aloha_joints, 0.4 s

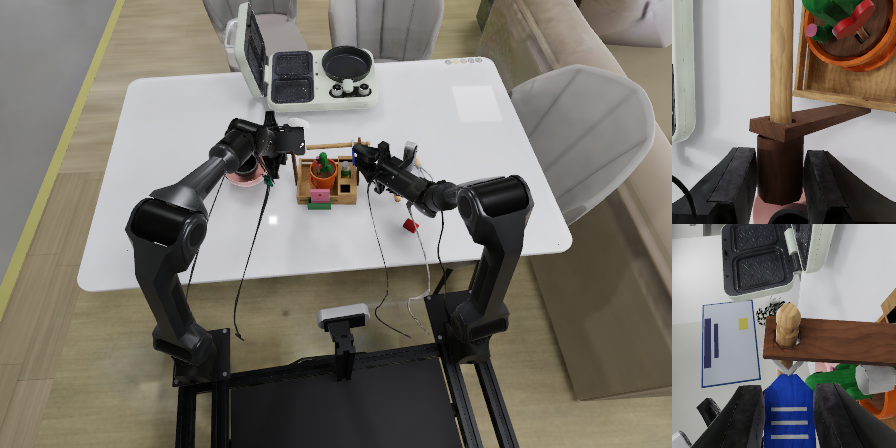R joints 13 107 -44 -36 -59 113, 426 -91 150, 73 67 -11, -14 -1 -99, 24. L joints -22 107 -85 2 36 69, 457 99 153, 55 -20 -81, -83 2 -56, 24. Camera -188 3 885, 50 -3 -87, -7 -100 -1
[-0.378, 1.859, -1.484, 0.037, 0.637, 1.211, 0.28, 0.229, 1.865, -0.764, -0.637, -1.032, 1.966, 0.29]

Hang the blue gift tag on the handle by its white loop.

[-0.379, 1.859, -1.484, 0.041, 0.637, 1.207, 0.15, 0.229, 1.865, -0.764, -0.637, -1.032, 1.966, 0.78]
